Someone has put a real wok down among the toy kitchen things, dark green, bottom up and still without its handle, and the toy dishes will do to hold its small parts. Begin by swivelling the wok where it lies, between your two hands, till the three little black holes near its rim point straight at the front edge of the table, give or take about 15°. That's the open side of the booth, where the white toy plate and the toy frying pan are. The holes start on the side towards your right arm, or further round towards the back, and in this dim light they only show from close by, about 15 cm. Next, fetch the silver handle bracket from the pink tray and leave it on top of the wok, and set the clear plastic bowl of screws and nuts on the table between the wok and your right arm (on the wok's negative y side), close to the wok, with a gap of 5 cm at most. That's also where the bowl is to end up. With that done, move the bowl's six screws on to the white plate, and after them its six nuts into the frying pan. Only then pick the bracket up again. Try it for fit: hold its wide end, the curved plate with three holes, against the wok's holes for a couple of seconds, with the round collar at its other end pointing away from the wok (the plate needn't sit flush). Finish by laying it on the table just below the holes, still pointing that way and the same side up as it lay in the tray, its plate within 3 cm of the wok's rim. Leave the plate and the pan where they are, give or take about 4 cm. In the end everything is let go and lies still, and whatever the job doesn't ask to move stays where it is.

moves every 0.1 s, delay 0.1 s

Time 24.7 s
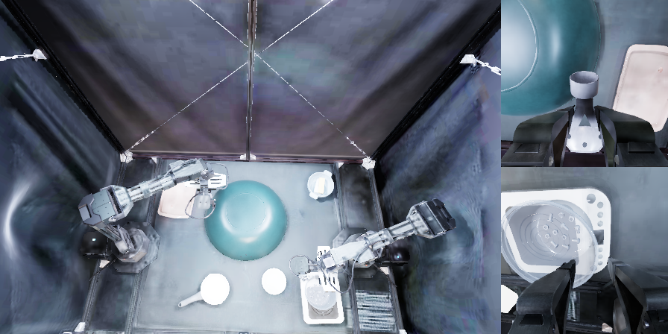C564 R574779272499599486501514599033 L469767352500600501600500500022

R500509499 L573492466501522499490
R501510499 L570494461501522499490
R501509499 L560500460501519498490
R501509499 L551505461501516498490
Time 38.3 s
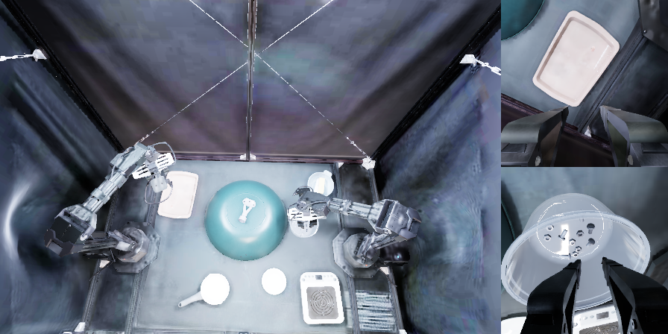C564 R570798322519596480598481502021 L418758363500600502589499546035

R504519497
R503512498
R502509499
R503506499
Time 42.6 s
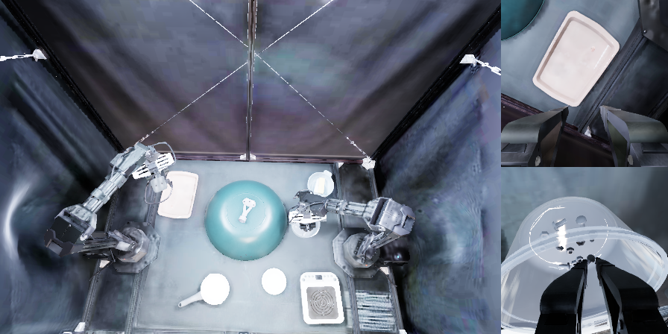C564 R571800321521595477598479503007 L418758363500600502589499546035

R480436507502496503500
R474459489502484505500
R468480472503473508500
R464495458503464510500
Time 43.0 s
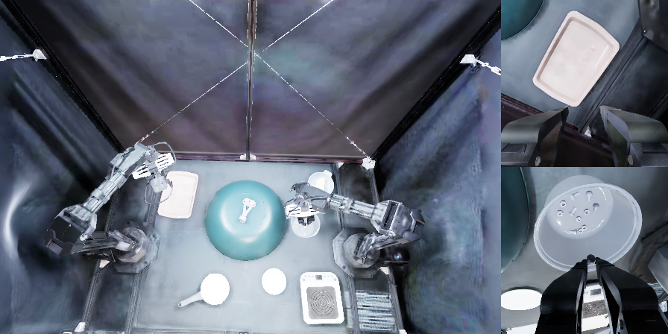C564 R565784320522595479597481514007 L418758363500600502589499546035

R462501454502461511500
R462504453502460511500
R462506453502461511500
R461506452501461511500
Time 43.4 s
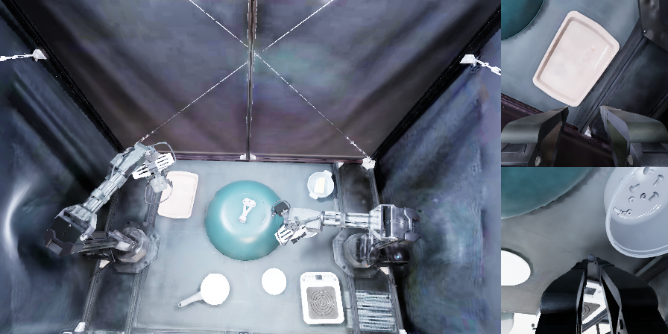C564 R554786305519598490581490557006 L418758363500600502589499546035

R461506452501461510500
R461506452501461510506
R462506450501461511500
R462506450500462511500
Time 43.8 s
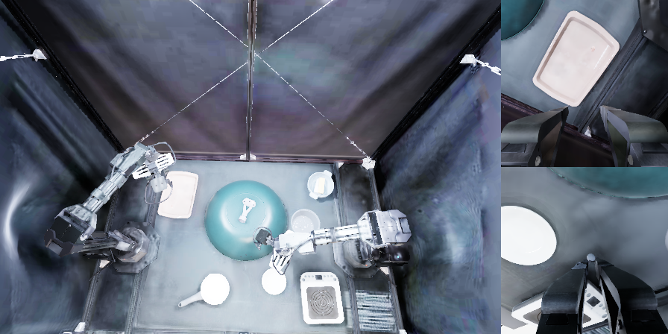C564 R542790289512599497546497589006 L418758363500600502589499546035

R462507451500463511500
R469514462500472509500
R477522473500482507500
R485523485500491505500
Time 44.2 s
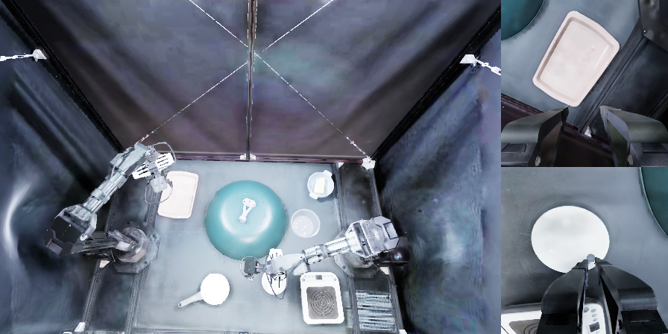C564 R533797275505600500507499600006 L418758363500600502589499546035

R489521492500496504500
R494514495499498503500
R496509495
R497503496500499502514
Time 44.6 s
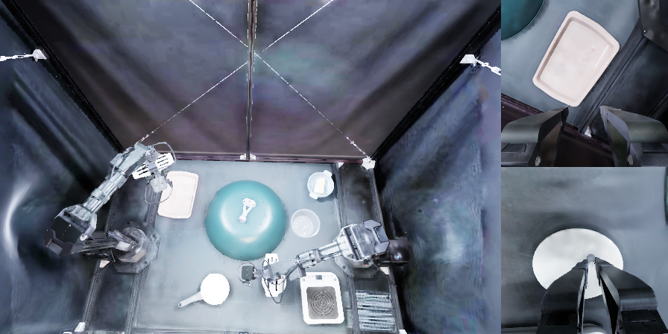C564 R530805273502600501503499600006 L418758363500600502589499546035

R497502496500499501508
R498499496
R498499497
R499499497
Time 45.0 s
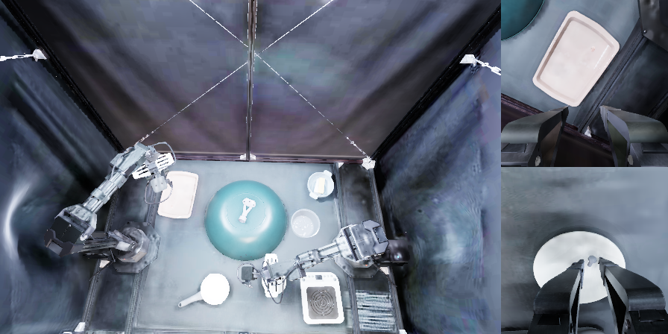C564 R530806273501600501502499600014 L418758363500600502589499546035

R499499497
R499499497
R498499497
R499500497
R498499497
R499499497
R499499497
R499500497
R499492497
R499484497
R501467500500497501500
R499451502499495503500
R505449515498485503500
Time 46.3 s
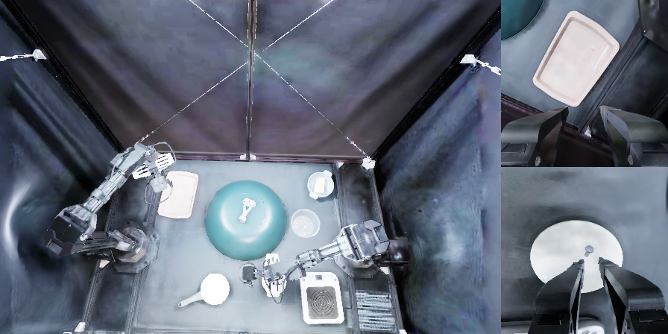C564 R532803273506600502500498600014 L418758363500600502589499546035

R513456528498476502500
R522466541498470500500
R528472546498467499500
R531475547498465498500
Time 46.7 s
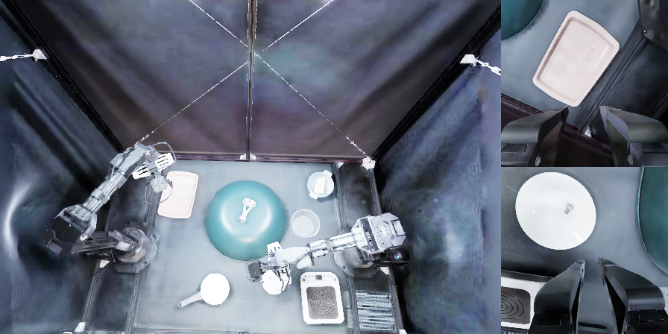C564 R539791284507600501467502594014 L418758363500600502589499546035

R532476548498465498500
R532477548499465498500
R533478548499465498500
R533478548499465498500
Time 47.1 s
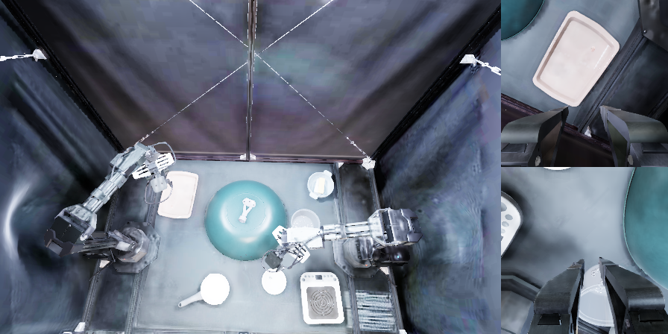C564 R550785301512599502427507568014 L418758363500600502589499546035

R533479549500466497500
R533481547500467497500
R532483546500467497500
R523499533500477499500
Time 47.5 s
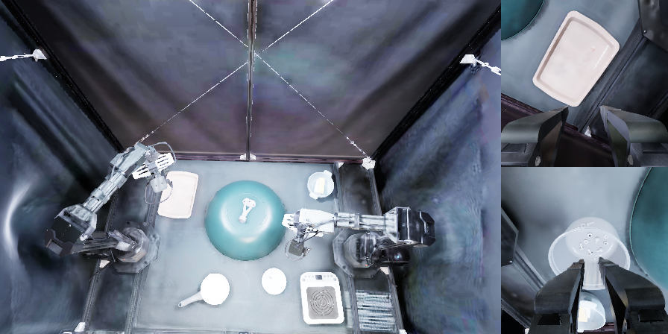C564 R562779318515599506405513528014 L418758363500600502589499546035

R514513521500487500500
R506521508500494501500
R501522503
R500515501
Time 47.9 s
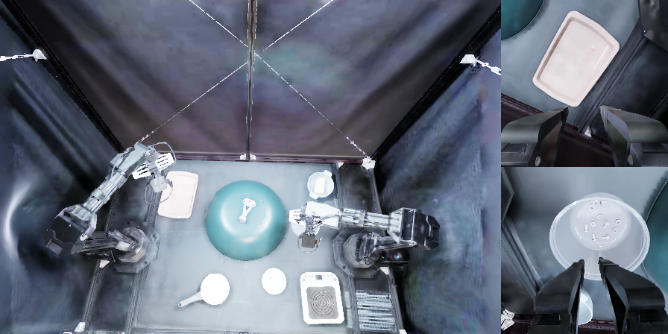C564 R567784324515599508402514512014 L418758363500600502589499546035

R500506501
hold
hold
hold
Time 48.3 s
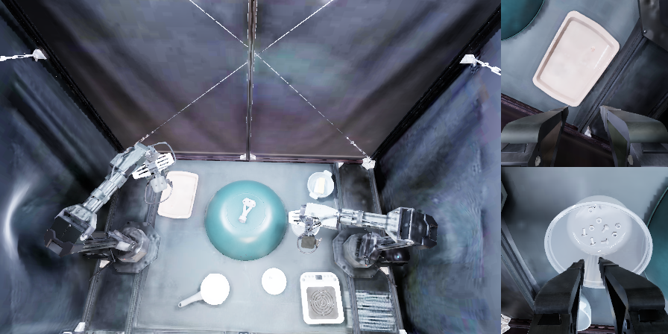C564 R567786324514599508402513511014 L418758363500600502589499546035

hold
R501505501501502500500
R503511501502503500500
R507524503503506501500
R510534504503508501500
R509538505503506501500
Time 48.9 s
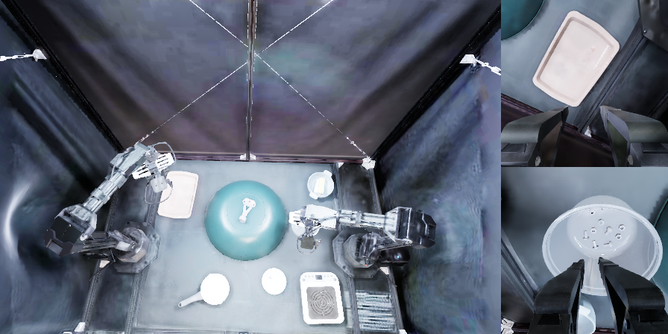C564 R569792325514599509402513516014 L418758363500600502589499546035

R508539506502503500500
R505529503
R503518502
R502511501
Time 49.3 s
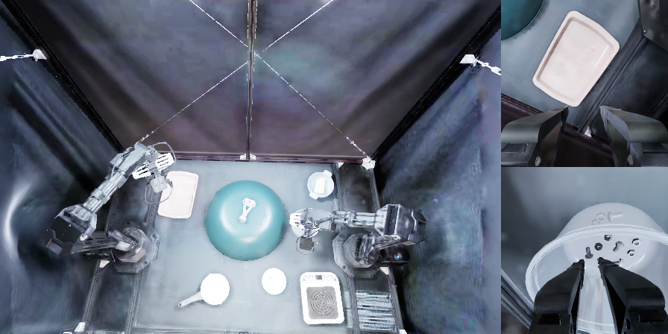C564 R571803327515598511403512519014 L418758363500600502589499546035

R501508501
R502505501
R501502500
R502502500
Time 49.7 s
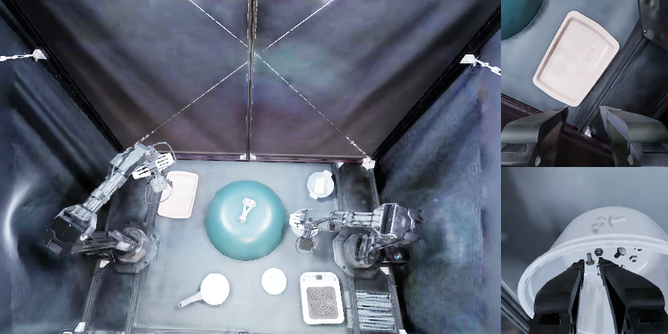C564 R571806327515598511403512519013 L418758363500600502589499546035

R502502500
hold
R502501500
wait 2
R502502500
hold
R502502500
R502502500500502500495
R502501500500502500495
R502501500500501500495
R502501500500501500495
R503502500500501499495
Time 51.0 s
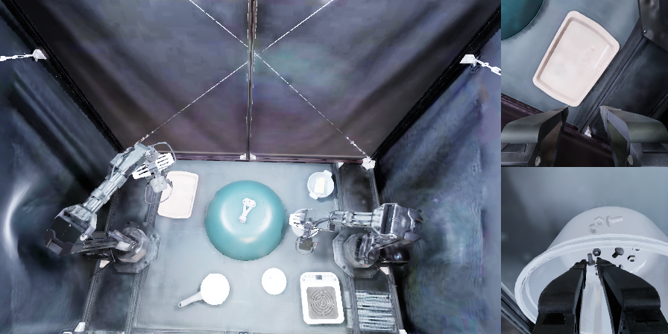C564 R571806327514598511403511519009 L418758363500600502589499546035

R504502499500502499495
R503501499500501499506
R503501499
R503502499
R503502499
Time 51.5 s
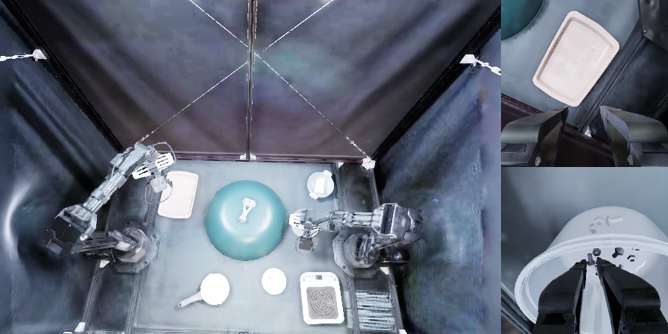C564 R571806327514598511403511520009 L418758363500600502589499546035

R503502499
R503501499
R503501499
R502501499
R503501499
R502494499
R500486498
R495462496
R487439495
R481435488501503503500
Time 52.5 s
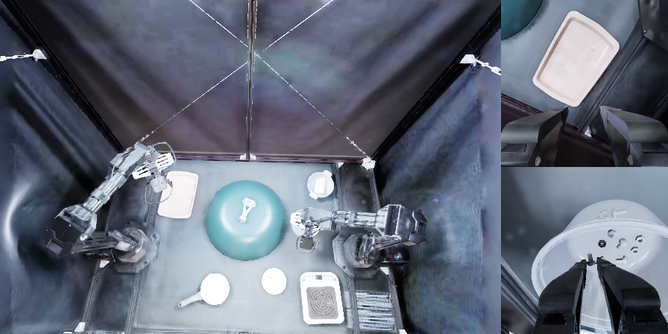C564 R572799327517598510403515522009 L418758363500600502589499546035

R478440482501507504500
R470465465500519505500
R463486451500529507500
R458502441500534507500
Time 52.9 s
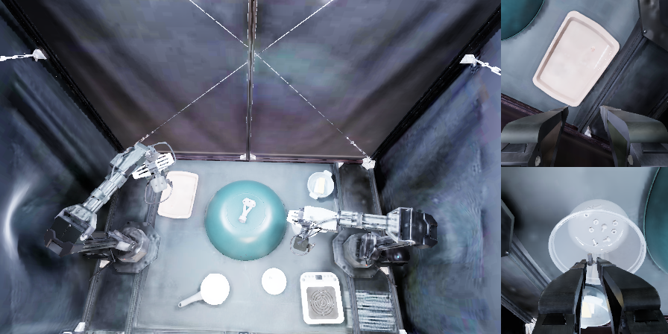C564 R565783319516598509409512539009 L418758363500600502589499546035

R457508437500535507500
R456509438500536508500
R456509437499537508500
R456509437499537508500
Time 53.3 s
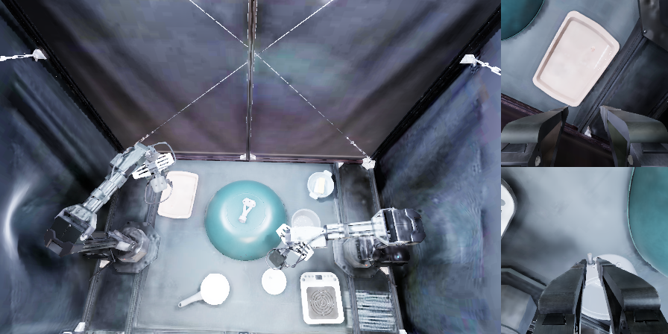C564 R551787299513599504436505577009 L418758363500600502589499546035

R456509436499537508500
R455508435499536509500
R456508435499536509500
R466516450499526507500
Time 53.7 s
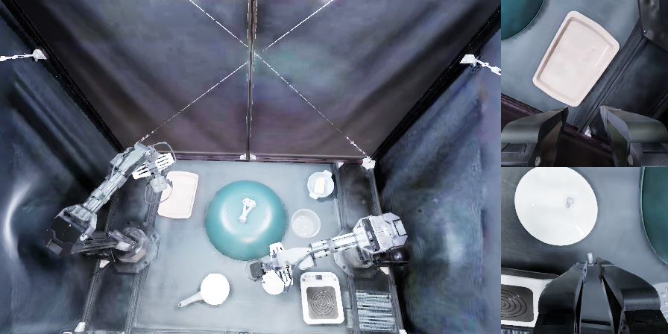C564 R538792279507600502481500598009 L418758363500600502589499546035

R475523463499517506500
R484525479499508505500
R489522488499503504500
R493514493499500503500
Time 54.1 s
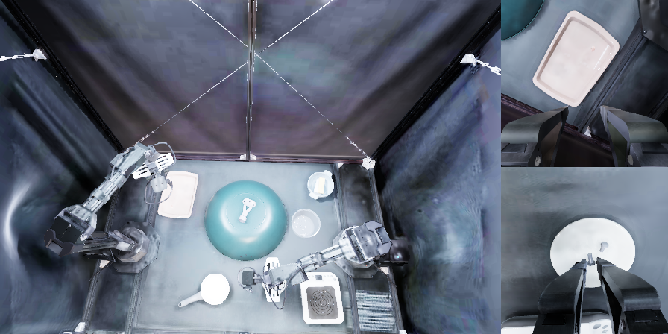C564 R531802269504600501502499600009 L418758363500600502589499546035

R497510495
R498503495500500502514
R498501495500500502505
R498499495
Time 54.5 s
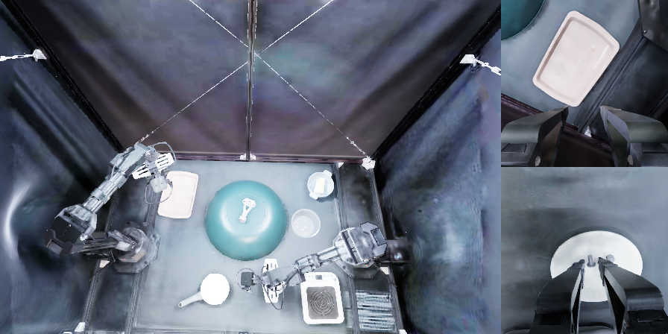C564 R530806268502600501502499600015 L418758363500600502589499546035

R499499494
R499499495
R499499495
R499499495
R499499496
R499499495
R499499495
R499491495
R498482495
R502466499
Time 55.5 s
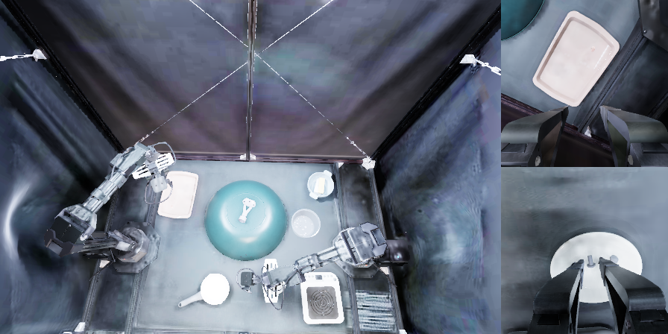C564 R530806268503600501502499600014 L418758363500600502589499546035

R502451501499502503500
R508448520499508507500
R519456539500513508500
R528465555500518508500
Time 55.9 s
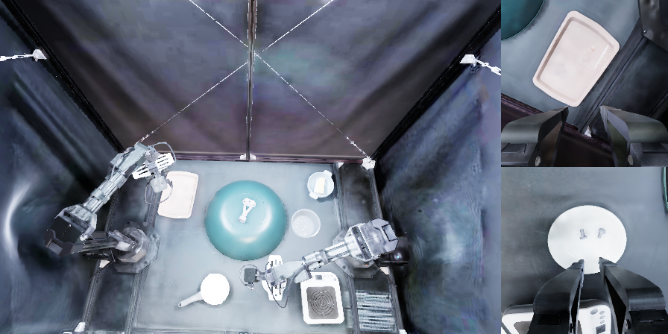C564 R534795272503600502506498600014 L418758363500600502589499546035

R533471561501519508500
R534474562501520508505
R536476562501520507505
R537477562502519507500
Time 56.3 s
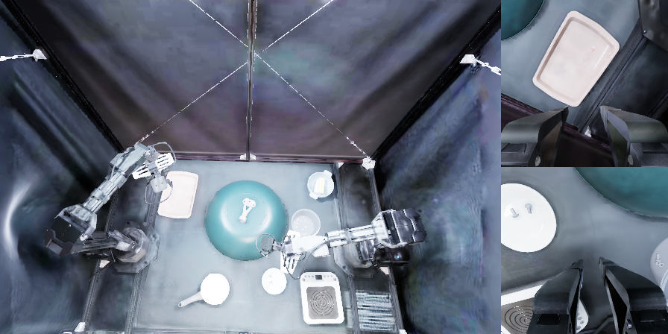C564 R547786294498600503529498596016 L418758363500600502589499546035

R537477563502519507500
R536479561502518506500
R536481561502519506500
R525497543501514505500
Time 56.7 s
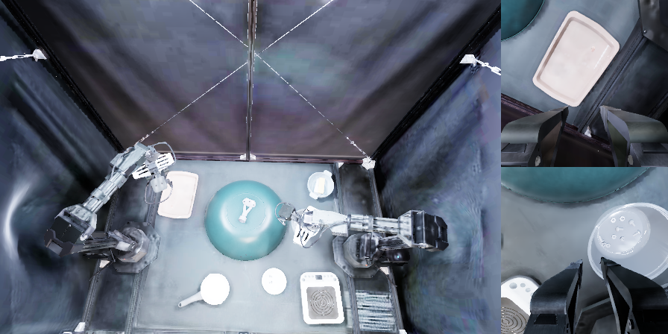C564 R560780316493600506550499586018 L418758363500600502589499546035

R515514526501508504500
R504522509501503503500
R499523503
R498516500
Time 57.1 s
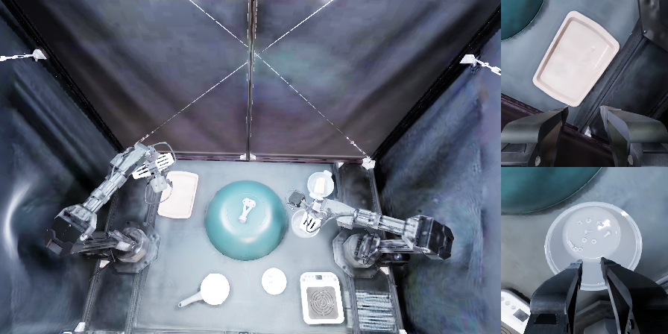C564 R566784325490599508559500581018 L418758363500600502589499546035

R498507500
R498501500
hold
hold
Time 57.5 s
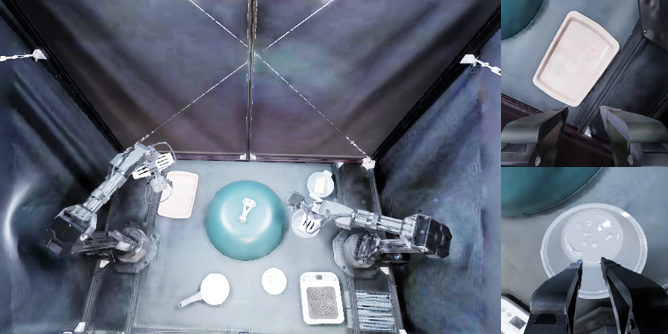C564 R566787325490599508559500581018 L418758363500600502589499546035

hold
R498499501
R498499500
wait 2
R498506500
R498512501
R499525501500499499500
R498534500
R497539501
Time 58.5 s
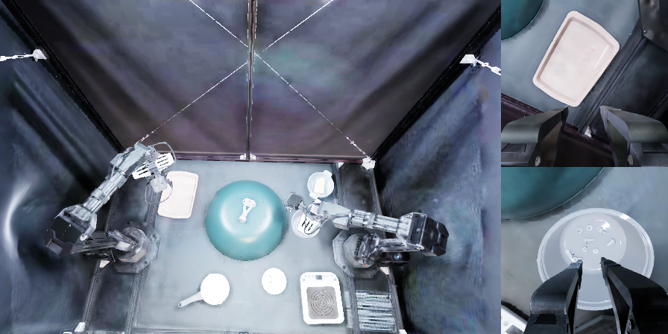C564 R566793325490599508559500581018 L418758363500600502589499546035

R496538502
R497527501
R499517501
R500511500
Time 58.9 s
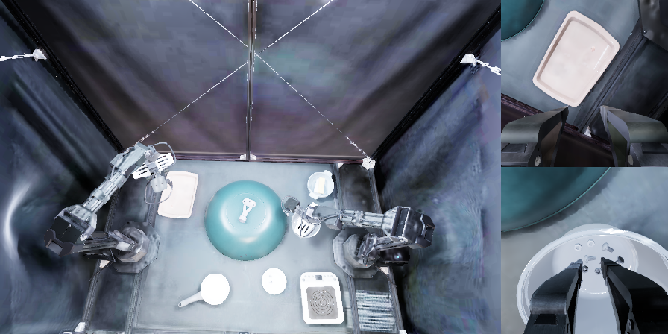C564 R564804326490599508559500581018 L418758363500600502589499546035

R499508500
R500505499
R501502499
hold
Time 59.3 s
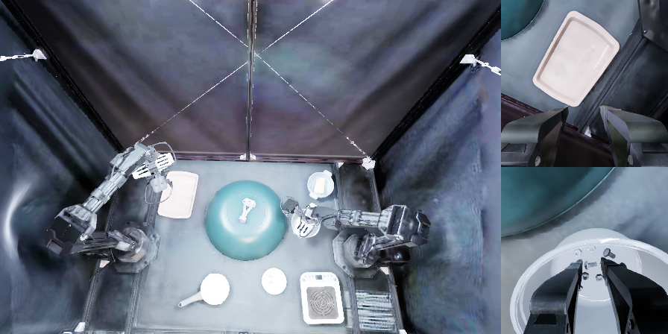C564 R564806326490599508559500581018 L418758363500600502589499546035

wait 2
R502502499
R501502499
R501502499
hold
R501502499
R501502499500500499495
R501501500500500500495
R501501500500500500493
R501501500500500499493
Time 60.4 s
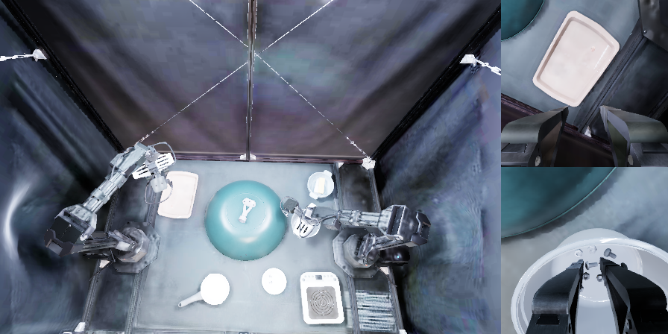C564 R564806326489599508559500581015 L418758363500600502589499546035

R502501499499500499495
R502501499499499499495
R501501500500500499495
R501501500500500499495
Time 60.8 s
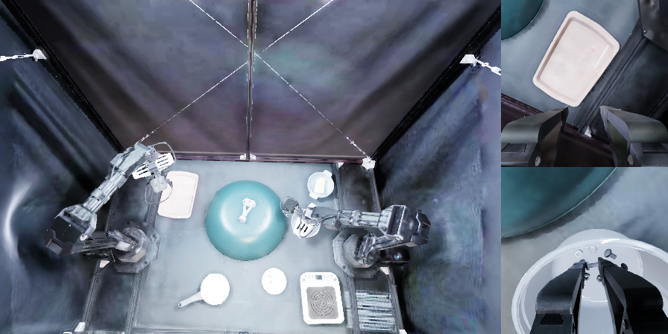C564 R564806326489599508559500581012 L418758363500600502589499546035

R502501499500500499506
R502501499
R502501500
R502501499
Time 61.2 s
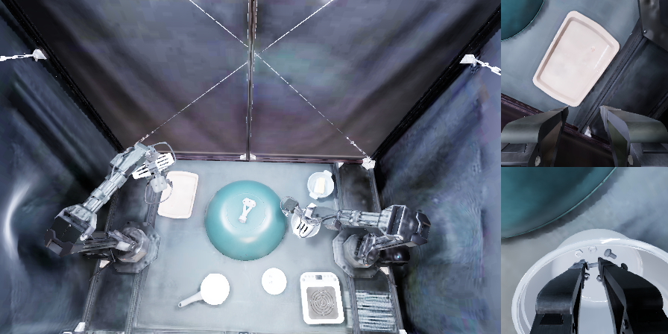C564 R564806326489599508559500581012 L418758363500600502589499546035

R502501499
R502502499
R502502499
R502501500
R502494499
R504487498
R505463497
R504440498
R499433493501498502500
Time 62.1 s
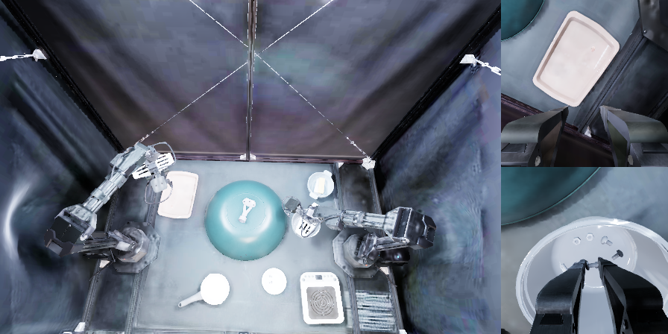C564 R567800325492599507559499581012 L418758363500600502589499546035

R496438487500495502500
R481464466500488500500
R469486449499482499500
R461503435499478497500
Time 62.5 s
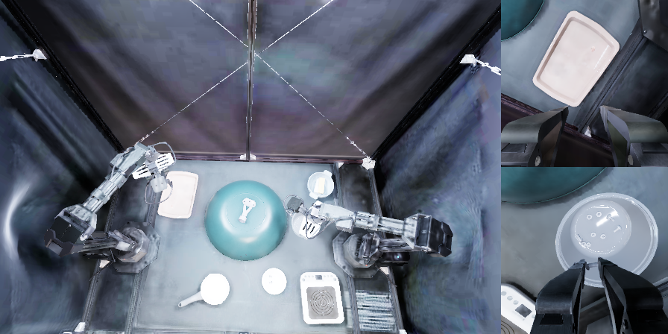C564 R564784318493600506553499585012 L418758363500600502589499546035

R459509433499477497500
R458511432499477497500
R457512432499477497500
R458512431498478497500
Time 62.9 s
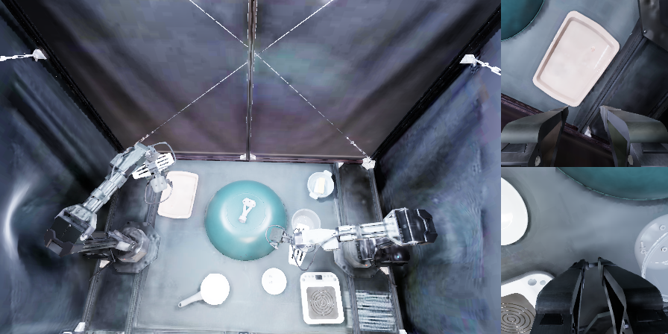C564 R551789295498600503527497596012 L418758363500600502589499546035

R458512431498479497500
R468519448498484499500
R478526464498488500500
R487527483499494501500
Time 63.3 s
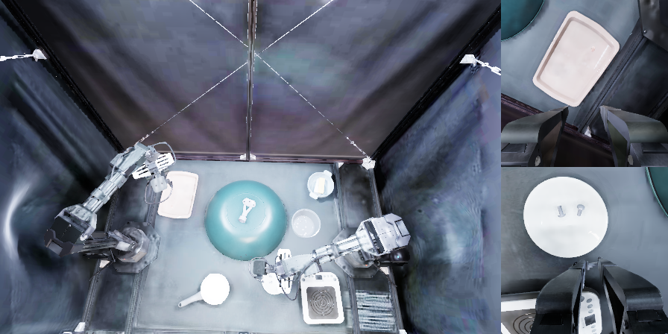C564 R540797275502600502505498600012 L418758363500600502589499546035

R491524492499497502500
R493515495
R497509496
R499504497500499501514
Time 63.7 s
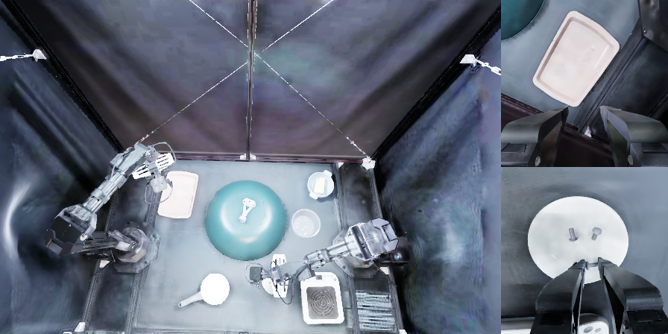C564 R537805272502600501503499600012 L418758363500600502589499546035

R499500497500499501505
R500500498
R499499498
hold
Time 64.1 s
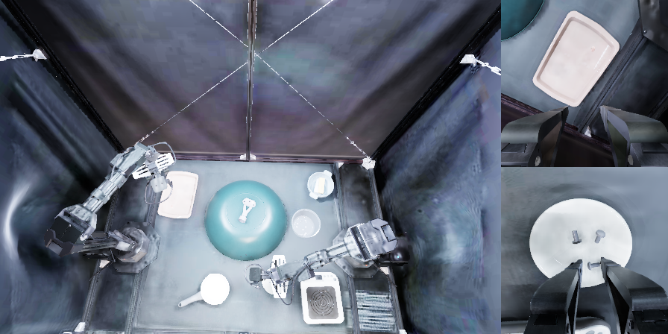C564 R537806272501600501503499600018 L418758363500600502589499546035

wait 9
R500490499
R500481499
R502463505500498501500
R502447510500496503500
R510448531502490504500
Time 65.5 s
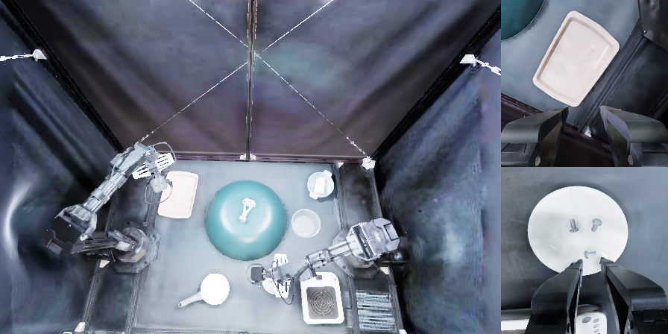C564 R540801273504600502501498600017 L418758363500600502589499546035

R520457553504486505500
R528466567506484505500
R532471571507484504500
R534473571507483504500
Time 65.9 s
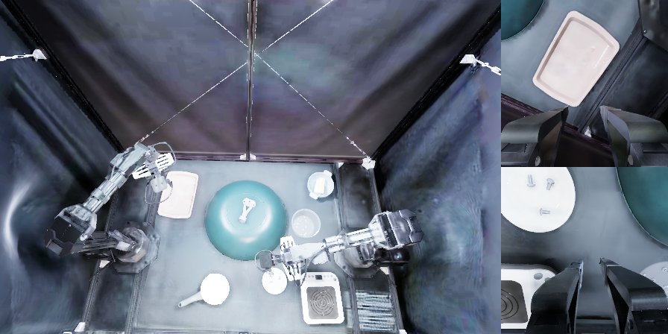C564 R547788290500600507482493598017 L418758363500600502589499546035

R535473571507483504500
R535474571508484504500
R535475570508484503500
R527492553506489502500
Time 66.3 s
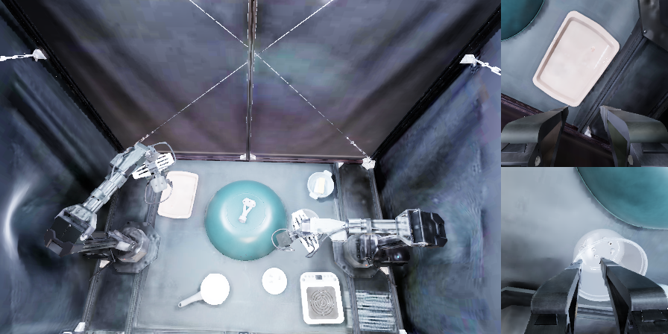C564 R559780315494599514460485590017 L418758363500600502589499546035

R519508536504494502500
R508521516501496502500
R502523506
R500516502
